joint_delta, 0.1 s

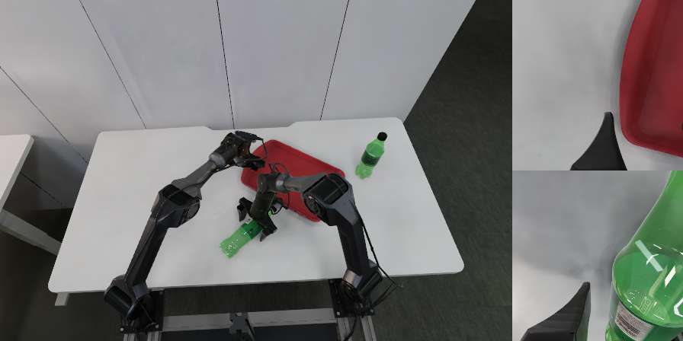R joints 36 122 -70 28 48 67, 238 -29 31, -27 29 -92, -77 -64 2, 99. L joints -36 146 -130 6 60 -18, 476 -19 82, 31 -11 -95, -36 -93 -1, 66. Camera -145 -34 987, 55 -2 -84, -7 -100 -2

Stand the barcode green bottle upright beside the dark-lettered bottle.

R500505505505489487459 L500500500500500500499
